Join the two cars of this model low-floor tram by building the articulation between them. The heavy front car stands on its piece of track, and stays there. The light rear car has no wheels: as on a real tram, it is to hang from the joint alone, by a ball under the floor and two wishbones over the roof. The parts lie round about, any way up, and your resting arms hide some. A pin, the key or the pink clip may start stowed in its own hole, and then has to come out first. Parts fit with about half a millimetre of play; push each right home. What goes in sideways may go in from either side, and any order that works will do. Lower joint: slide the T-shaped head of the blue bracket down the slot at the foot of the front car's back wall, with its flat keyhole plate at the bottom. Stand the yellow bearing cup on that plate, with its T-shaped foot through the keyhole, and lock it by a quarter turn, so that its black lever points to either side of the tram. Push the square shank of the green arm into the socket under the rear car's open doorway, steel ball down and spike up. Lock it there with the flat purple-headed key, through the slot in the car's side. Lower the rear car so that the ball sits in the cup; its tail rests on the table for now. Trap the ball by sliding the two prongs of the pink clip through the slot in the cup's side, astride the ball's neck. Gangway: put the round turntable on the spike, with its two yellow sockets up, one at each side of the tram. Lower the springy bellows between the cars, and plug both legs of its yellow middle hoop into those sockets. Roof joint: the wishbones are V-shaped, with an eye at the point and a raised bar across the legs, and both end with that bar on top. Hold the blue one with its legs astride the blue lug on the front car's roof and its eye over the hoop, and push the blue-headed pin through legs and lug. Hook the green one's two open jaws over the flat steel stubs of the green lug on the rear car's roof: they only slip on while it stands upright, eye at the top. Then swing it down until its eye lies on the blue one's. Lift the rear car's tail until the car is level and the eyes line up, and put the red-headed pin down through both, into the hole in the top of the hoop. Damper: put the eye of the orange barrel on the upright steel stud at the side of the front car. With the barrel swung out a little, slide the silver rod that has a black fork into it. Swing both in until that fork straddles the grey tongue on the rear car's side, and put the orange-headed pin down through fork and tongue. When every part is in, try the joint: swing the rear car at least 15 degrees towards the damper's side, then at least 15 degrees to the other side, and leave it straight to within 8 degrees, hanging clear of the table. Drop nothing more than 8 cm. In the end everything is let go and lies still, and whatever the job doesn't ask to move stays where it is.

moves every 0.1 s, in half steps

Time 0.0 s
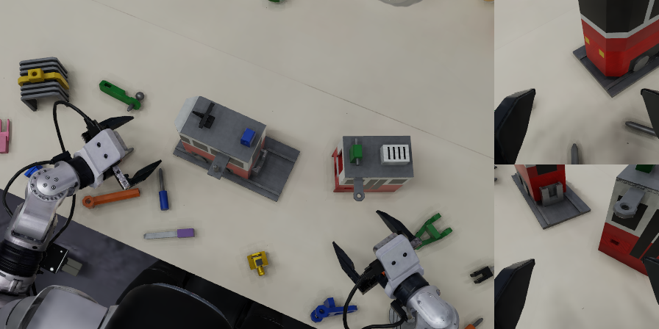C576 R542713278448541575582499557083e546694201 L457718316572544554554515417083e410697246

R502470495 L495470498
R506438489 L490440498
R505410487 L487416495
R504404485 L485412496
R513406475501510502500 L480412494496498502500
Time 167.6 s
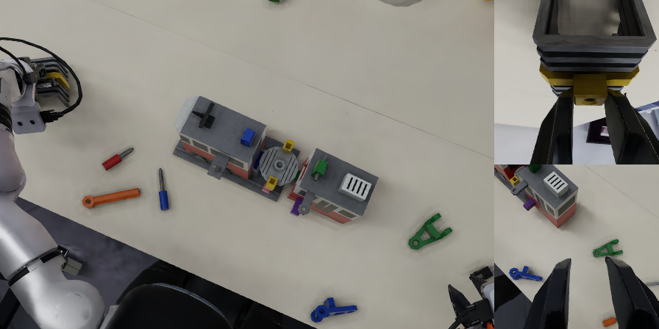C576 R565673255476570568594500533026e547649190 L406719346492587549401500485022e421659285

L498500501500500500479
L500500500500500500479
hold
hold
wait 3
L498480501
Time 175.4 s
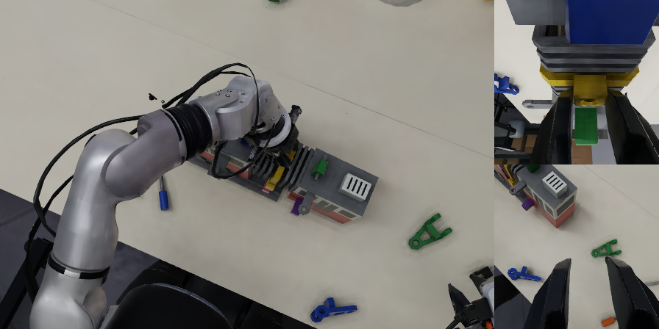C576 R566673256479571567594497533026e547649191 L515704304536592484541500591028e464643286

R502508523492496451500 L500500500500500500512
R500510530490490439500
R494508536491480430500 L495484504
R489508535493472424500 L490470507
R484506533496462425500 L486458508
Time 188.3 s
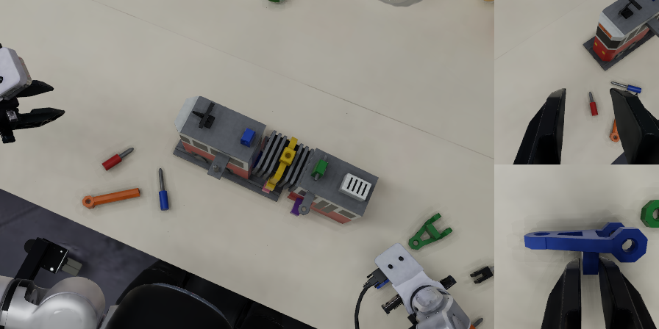C576 R564732258498596529579484559019e558654213 L434674316565568533547499412034e403651256

R500498500500500500515
R499496503
R499482498
R499468492
R500458489
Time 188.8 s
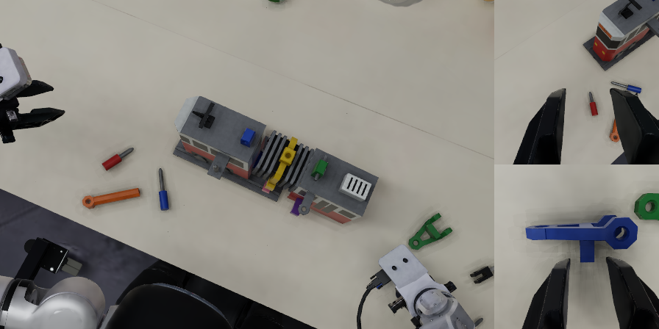C576 R565728257498595530581484557028e557653211 L434674316565568533547499412034e403651256

R497458488
R499466492500494509500
R496474495501492517500
R499480498504492533500
R505480498507494545500
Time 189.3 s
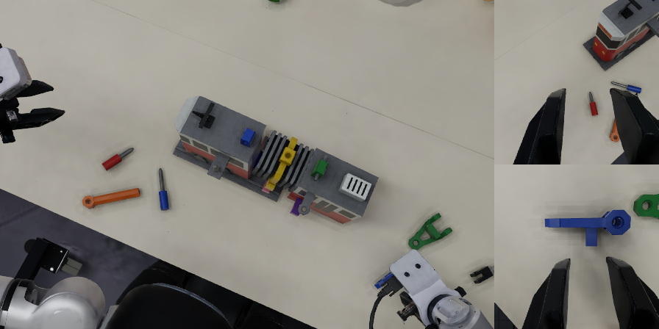C576 R564723255484594530580495559028e556652207 L434674316565568533547499412034e403651256

R512482493514502557500
R516482486522510565500
R526486484534518557500
R536486487546524545500
R541490489556524523500
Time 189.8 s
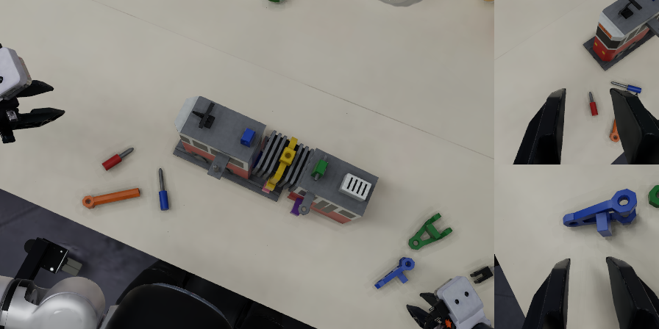C576 R566724250450572547582522553028e558660210 L434674316565568533547499412034e403651256

R542494490563520505500
R536494497563508485500
R527494508561498471500
R521490513550490465500e486562482
R509494511539484465500
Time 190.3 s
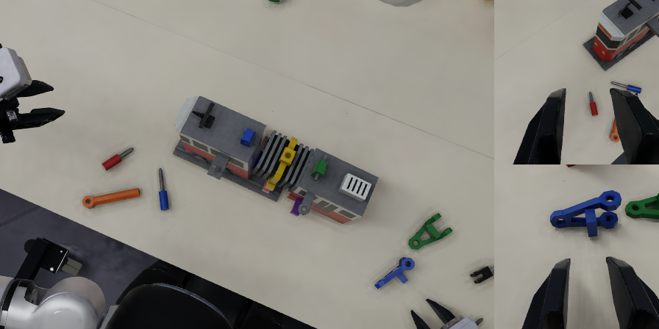C576 R569727248454552572584499554028e557675208 L434674316565568533547499412034e403651256

R503496521525486473500
R491508524511490484500
R495508513500496491500
R497508499496498495500
R499506492
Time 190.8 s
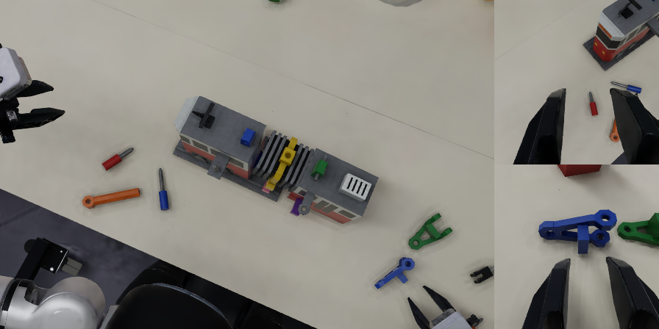C576 R568727253455547576580483558028e556679209 L434674316565568533547499412034e403651256

R502504490
R502502490
R502502490
R501502493
R500502496
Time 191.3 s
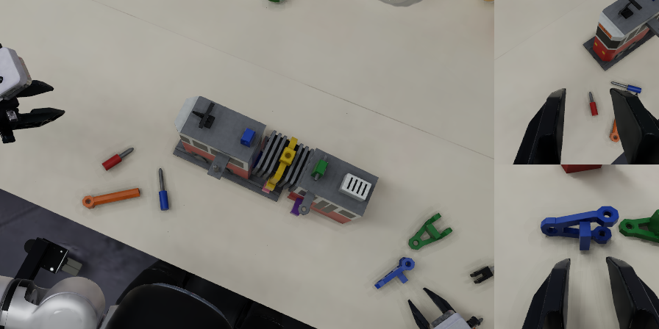C576 R568727252455549575579483558028e556679209 L434674316565568533547499412034e403651256

hold
hold
hold
R497504508
R491510515
R487516521498498501500
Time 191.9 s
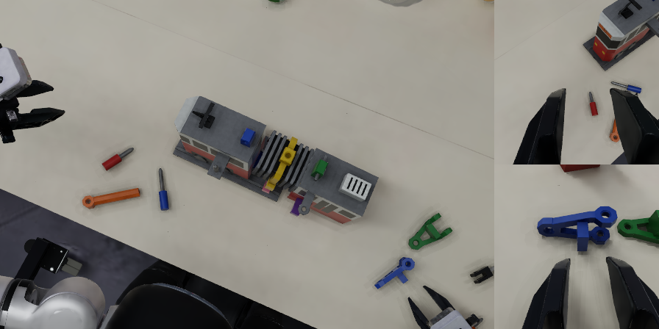C576 R568727253456549575579482558028e556679209 L434674316565568533547499412034e403651256

R483520521
R489516514
R491512510
R492512512
R489512516
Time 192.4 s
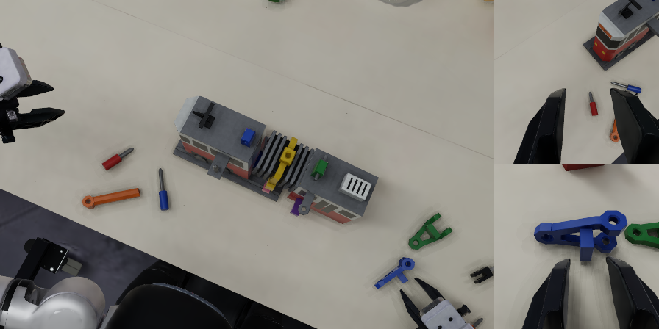C576 R566730257455550574579483559028e556680211 L434674316565568533547499412034e403651256

R489512514e497508497
R490510513e498506496
R490508517
R493502518
R494502511
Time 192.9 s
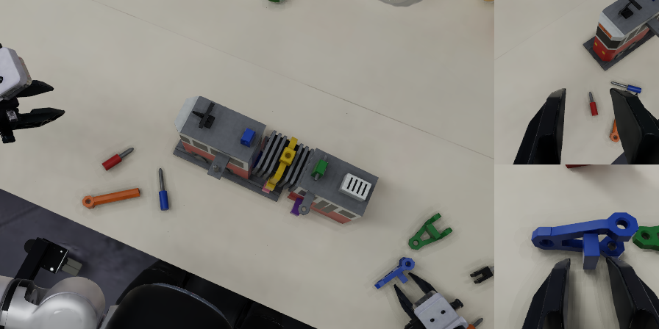C576 R564732259455551573579484560028e556681211 L434674316565568533547499412034e403651256

R496500506
R500500504
R498500505
R500500504
hold
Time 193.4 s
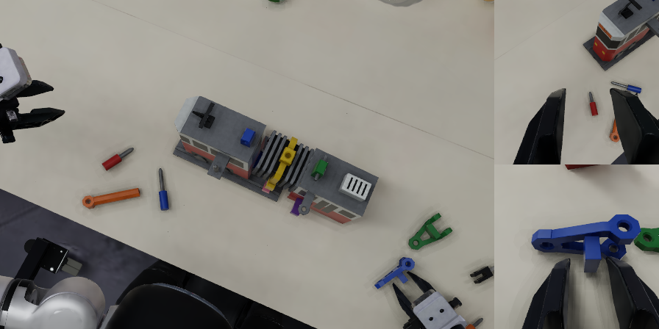C576 R564733259454550573579484560028e556681212 L434674316565568533547499412034e403651256

hold
hold
R501500502500500500472
R501498502500500500472
R501498502500500500486
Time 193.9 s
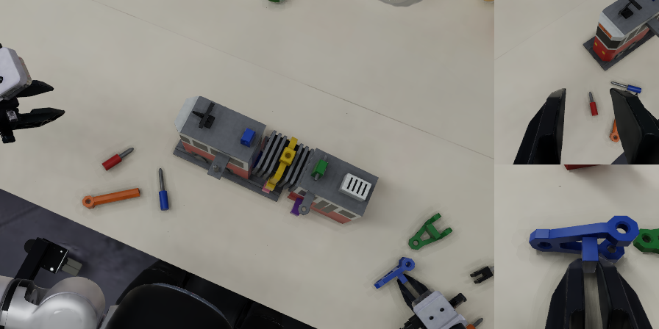C576 R564733259454550573579484560010e556681212 L434674316565568533547499412034e403651256

R500500500500500500491
R500500500500500500491
R500500500500500500491
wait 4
R499486498 L506492493502512505500
R500472500 L512484488505524511500
R496460500499496498491 L522476481510540518500
R487462499497490497491 L527472477514550522500
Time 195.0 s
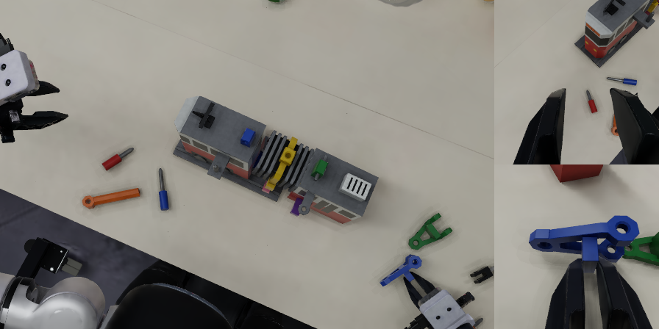C576 R565726260456550574578482559010e557674211 L437671314565572525531504405034e404651258

R479450507494476485491 L531474471518556525500
R473442514491462475491 L532478468518558527500
R458428525490446463491 L529486472516550521500
R452420530491440454491 L527494477513542519500
R442418541494436446491 L527500477513540519500
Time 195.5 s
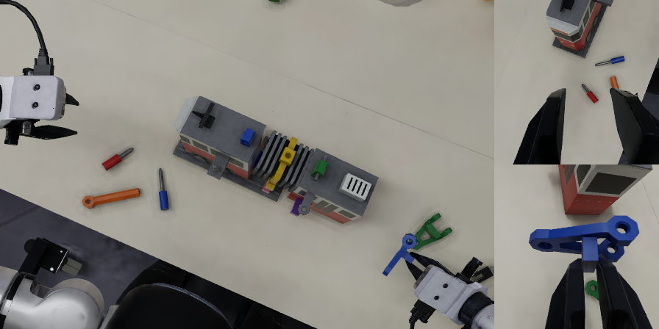C576 R560708267450564558549466580010e558658211 L443670307557582507494513401034e406649261

R435420551497436443491 L534494474516546517500
R429424562499438439491 L545500467521560519500
R431424567504442435491 L552506464525568522500
R429432573507444431491 L555528461527574525500
R430436574511448430491 L548552461524572529500
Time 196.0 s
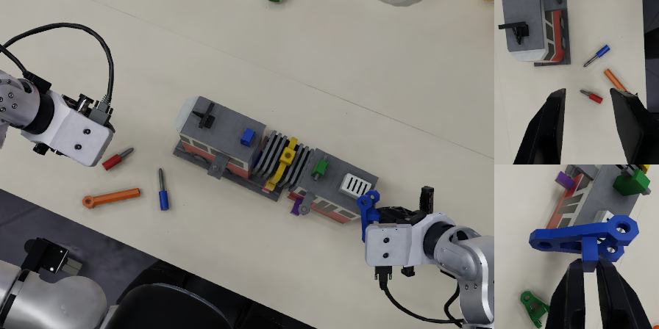C576 R544691282461584539491455589010e557651218 L452676299542590493447518417034e407648265

R433442571512450427491 L541582464522572530500
R437444569513452426491e484486588 L536602467522572530500
R439452566513454426491e474484590 L527622471520568531500
R441450565518454427491 L524630476521566528500
R449454557518454427491 L514626483519554524500
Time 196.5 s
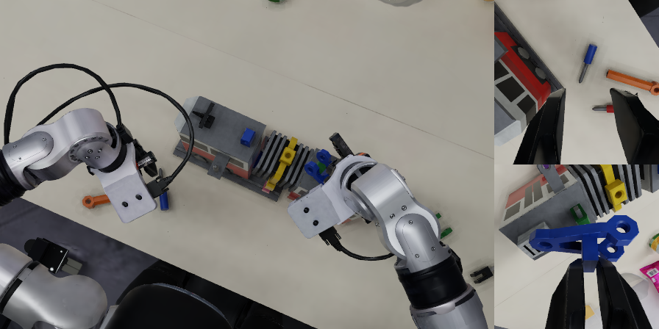C576 R528681295494593535436470571010e552646237 L460701292518598489410512458034e410654273

R449462553514456428491 L509618490517548519500
R460472544510460434491 L500598496515536515500
R464474538511464441491 L499584498512532512500e513550520
R478478529511472449491e450462526 L496568502510520509500e510542513
R476480526509474457491e451460517 L502556504509512505500
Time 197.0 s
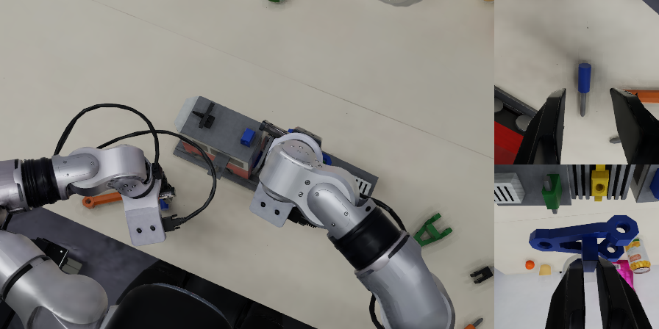C576 R518677303523587543412501547010e541640249 L461722289507599492402505482034e414665279

R489488516506486473491 L499526513510504502500
R496494511503492488491 L496514506
R500490509505498498491 L496502506
R497486508507498497491 L497500503
R497486508507498497491
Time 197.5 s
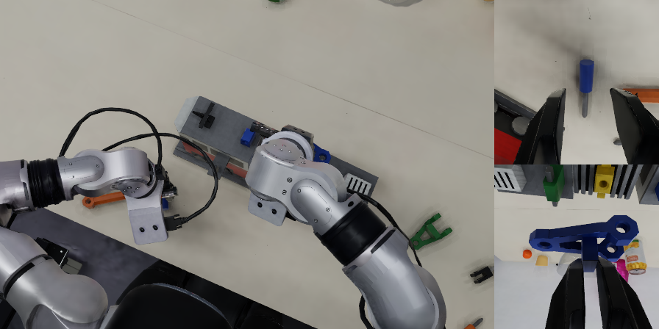C576 R518677303528586543410507544010e538637250 L461725291506600494402505483034e414667280

R497486508507498497491
R494490507
R493492505
R496494502
R498496501
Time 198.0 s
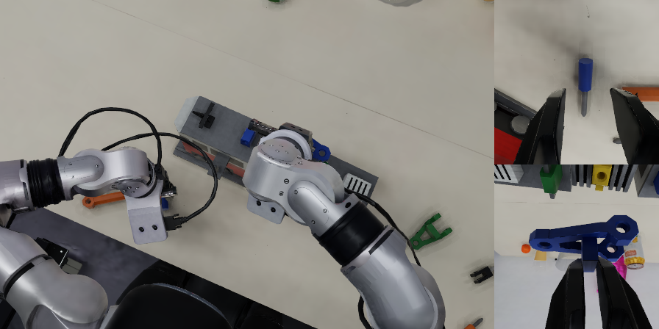C576 R517676304529584546410507543010e537637250 L461725291506600495402505483034e414667280

hold
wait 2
L502510499
L502522499
L504530498496500502500
L504534498
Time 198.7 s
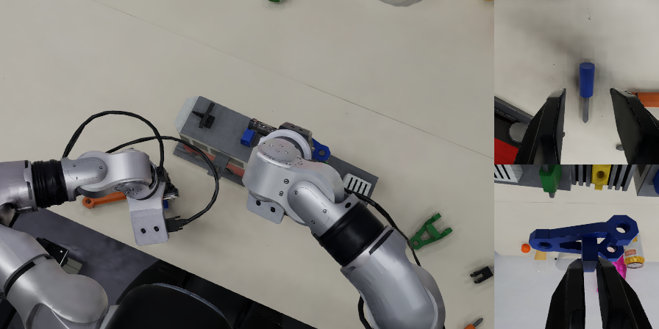C576 R517676304529584546410507543010e537637250 L461728291506600495401505484034e415668280

L502522499
L499520498
L499520498
L501522497
L501520497
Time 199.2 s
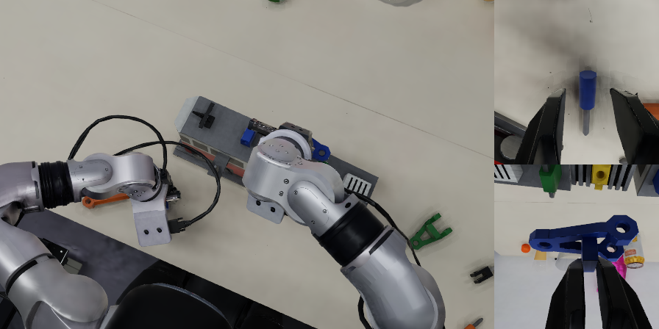C576 R517676304529584546410507543009e537637250 L461731291505600494401504484034e416670281

L501520497
L501520497
L501516497
L501510497
L501506497
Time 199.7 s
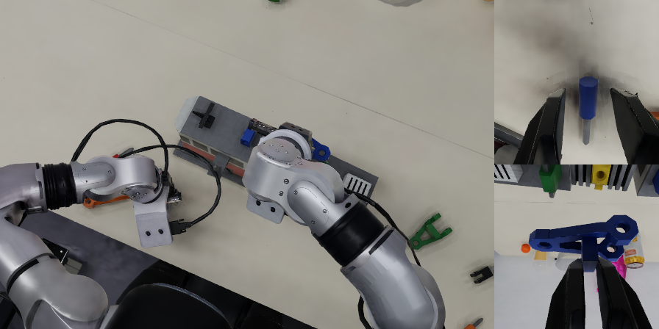C576 R517676304529584546410507543009e537637250 L462734291505600494401504484034e416672281

L501504497
L501504497
hold
hold
L502500499500500500465
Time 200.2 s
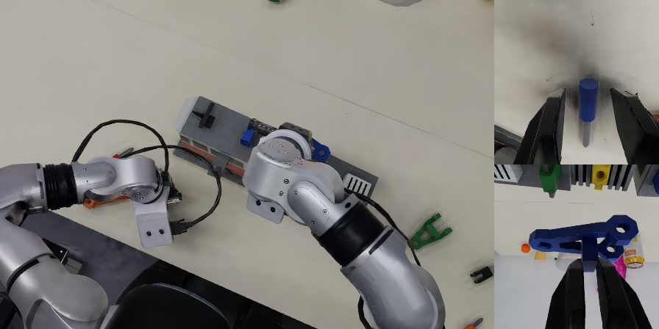C576 R517676304529584546410507543009e537637250 L462735290505600494402504483034e416672281

L500500500500500500465
L500500500500500500480
L500500500500500500488
L500500500500500500488
L500500500500500500488
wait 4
L500482500
L500466500
L504446500499502498490
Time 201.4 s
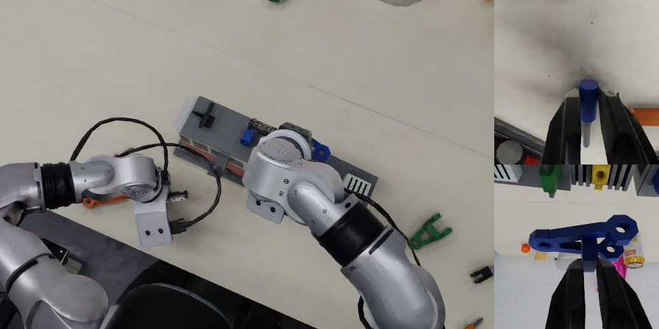C576 R517676304529584546410507543009e537637250 L462733290505600494402504483013e416671281

L509440500499506494490
Re492482492 L516426497500514489490
Re490478491 L524414496498522486490
R503508497 L540394491498532477490
R503512497 L551382486498540470490
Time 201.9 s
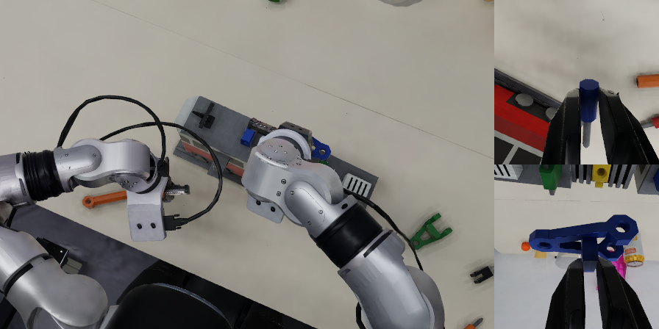C576 R517676304529584546410508543009e536635249 L466714290514599493401514498013e415664281

R482514508498498505491 L561386480499544463490
R461518521501496506491 L570396476499548459490
R449532527502500504491 L568426470499546459490
R449534529503504501491 L562448468499542459490
R463534525503506497491 L544476470497534464490
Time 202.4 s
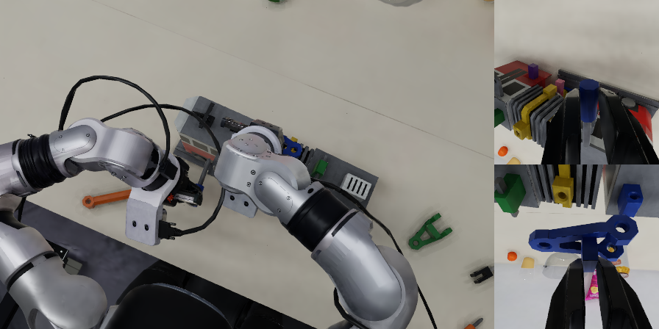C576 R507683307526586545409506541010e530637254 L480698285537592484413540529013e418662283

R479528522505506496491e464504518 L532492473495530469490
R490524517505504496491e474502511 L516498486498518481490
R494524516505504498491 L509494496500508489490e500496500
R498512510 L503492503
R504502509 L501496502
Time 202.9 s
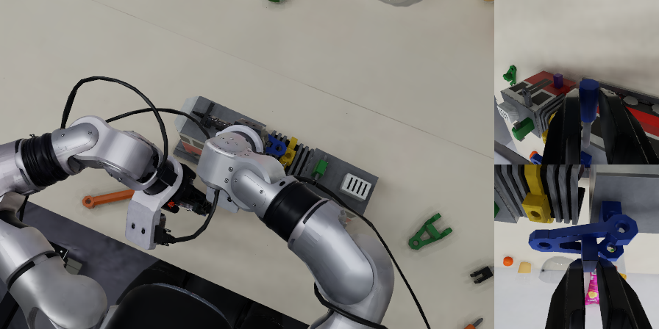C576 R503689310527585545410506543010e525639258 L482698282544587478421550537013e419663283

R508494508
R507496506 L501496502
R507496506 L501496502
R507496506
R504494505
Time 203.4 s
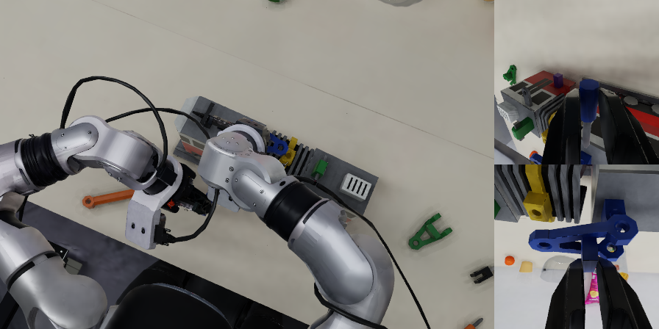C576 R504689310528585545410507543010e525639258 L482698282545587478421550537013e418663283

R502494504
R502496504
hold
hold
hold
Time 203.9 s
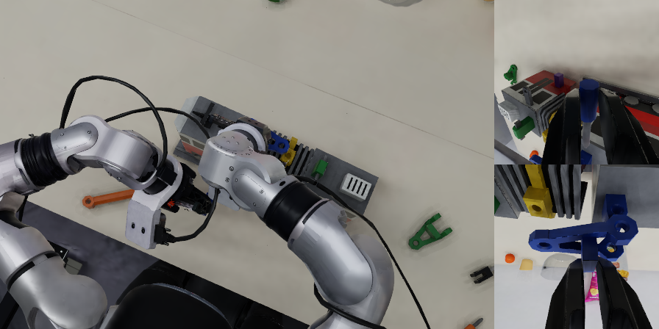C576 R504688310528584546410507543010e525639257 L483697282545587478422550537013e418663283

hold
R500502500
R499506498
R499508498
R499512498503500501491
R499514498
R499516498
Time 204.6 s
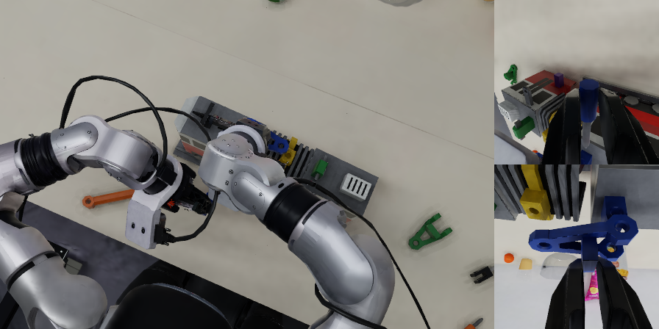C576 R504689311528583548410506543010e525639258 L483697282545587478422550537013e418663283

R501516497
R501518497
R501518497
R502518499
R502518499
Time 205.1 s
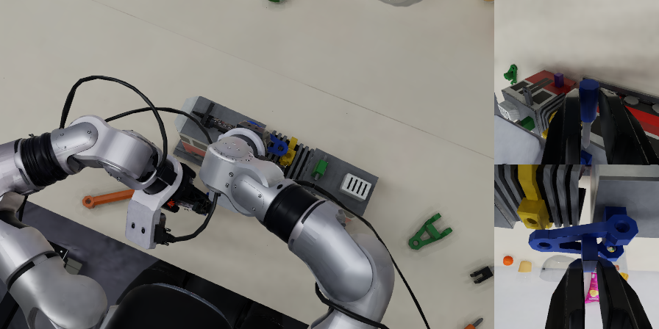C576 R504692310528584547410505543010e526640258 L483697282545587478422550537013e418663283

R502518499
R502512499
R502506499
R502504499
R502504499
R502504499
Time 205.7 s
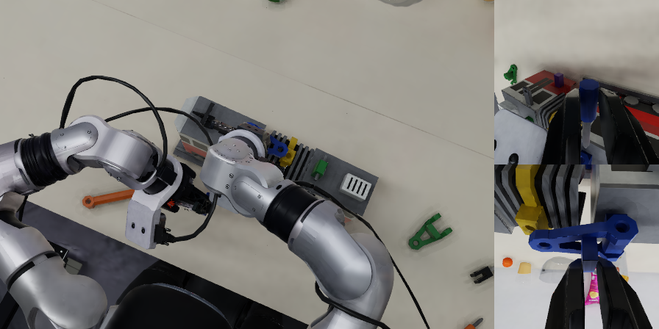C576 R504693310528584547410505543010e526641258 L483697282545587478422550537013e418663283

hold
hold
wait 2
L501502497494496492490
L500504496488492483490
L492504492484500474490
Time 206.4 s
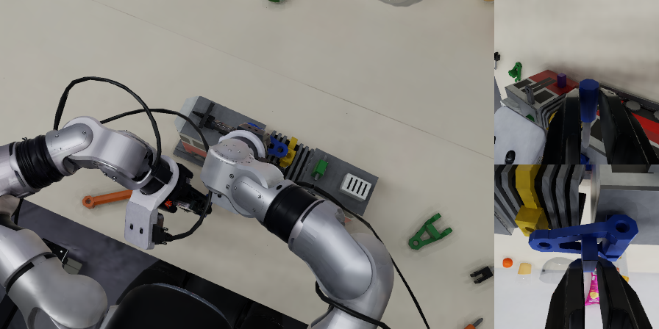C576 R504694310528584547410505543010e526641258 L483698282549584476423555532013e417663282

L486502489482510469490
L493500499486516469490
L503500512492518471490
L525502526498506477490
L536508532499492483490
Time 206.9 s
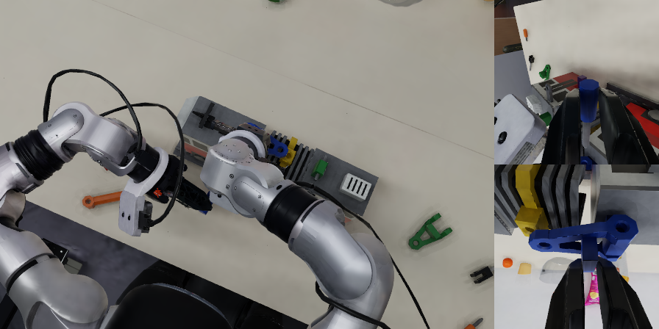C576 R504694310528584547410505543010e526641258 L484698283565567464440574530013e417669282

L533506531500488489490
L525504528499490494490
L516502526
L514502522
L507504512
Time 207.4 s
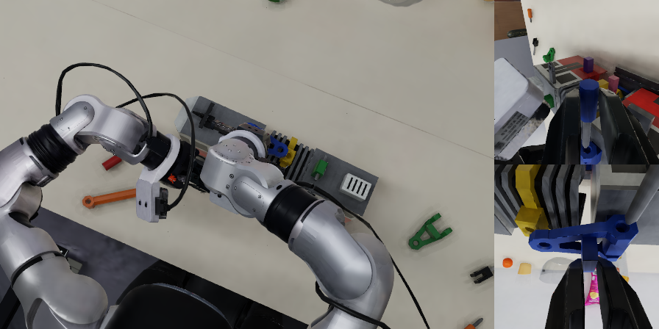C576 R504694310528584547410505543010e526641258 L489699289570564468442577526013e420672284

L502506505
hold
hold
hold
L500502496
hold
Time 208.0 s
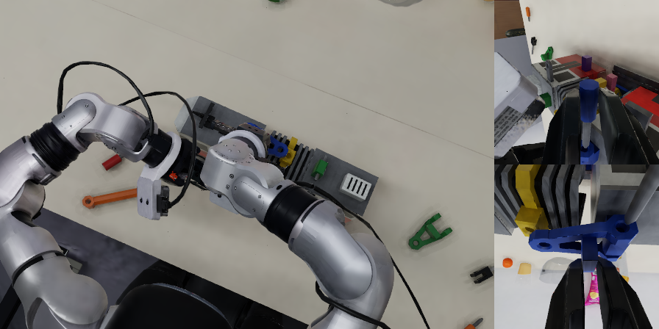C576 R504694310528584547410505543010e526641258 L489699290569565468441576526013e421672284

hold
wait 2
L501500502
L502500505
L503500507
L502500510
